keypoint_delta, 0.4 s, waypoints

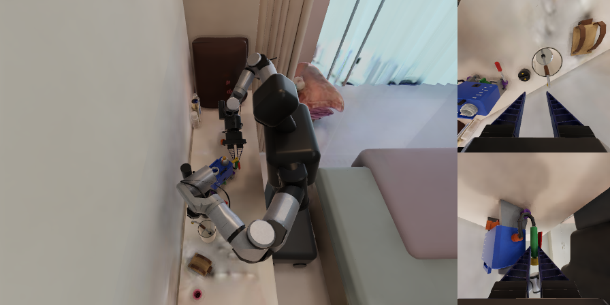R 39 1007 717, 7 60 -80, 100 -1 8, 16. L -118 959 416, 0 100 5, -56 4 -82, 47. Camera 1118, 0 79 61, 100 0 0

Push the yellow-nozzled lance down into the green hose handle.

R500500500516500501484500499 L480504477532497484501502484
